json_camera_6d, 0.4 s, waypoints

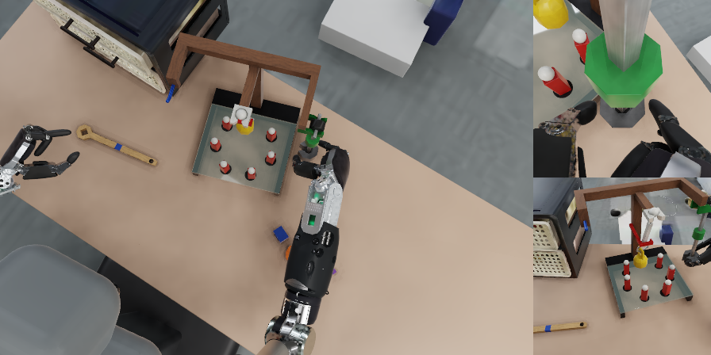R 92 -59 1074, -34 -37 87, 86 -50 12, 52, tips 22 9 163, 10 72 151, -2 34 79, -16 33 80, -26 24 71. L -401 -69 1001, 95 -28 13, -19 -87 -46, 41, tips -23 14 163, -10 66 149, 2 34 81, 17 32 80, 27 23 72. Camera 1097, 1 -23 -97
{"right": {"position": [0.092, -0.059, 1.074], "rotation": [-0.386, -0.784, -0.486, 0.857, -0.499, 0.125], "gripper": 0.052, "thumb": [0.022, 0.009, 0.163], "index": [0.010, 0.072, 0.151], "middle": [-0.002, 0.034, 0.079], "ring": [-0.016, 0.033, 0.080], "little": [-0.026, 0.024, 0.071]}, "left": {"position": [-0.401, -0.069, 1.001], "rotation": [-0.244, -0.414, 0.877, -0.191, -0.866, -0.462], "gripper": 0.041, "thumb": [-0.023, 0.014, 0.163], "index": [-0.010, 0.066, 0.149], "middle": [0.002, 0.034, 0.081], "ring": [0.017, 0.032, 0.080], "little": [0.027, 0.023, 0.072]}}

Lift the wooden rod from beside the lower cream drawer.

{"right": {"position": [0.111, -0.029, 1.029], "rotation": [-0.384, -0.781, -0.493, 0.863, -0.493, 0.108], "gripper": 0.059, "thumb": [0.022, 0.009, 0.163], "index": [0.010, 0.072, 0.151], "middle": [-0.002, 0.034, 0.079], "ring": [-0.016, 0.033, 0.080], "little": [-0.026, 0.024, 0.071]}, "left": {"position": [-0.399, -0.080, 1.030], "rotation": [-0.529, -0.332, 0.781, 0.084, -0.936, -0.341], "gripper": 0.030, "thumb": [-0.023, 0.018, 0.162], "index": [-0.010, 0.062, 0.148], "middle": [0.002, 0.034, 0.081], "ring": [0.017, 0.032, 0.080], "little": [0.027, 0.023, 0.072]}}
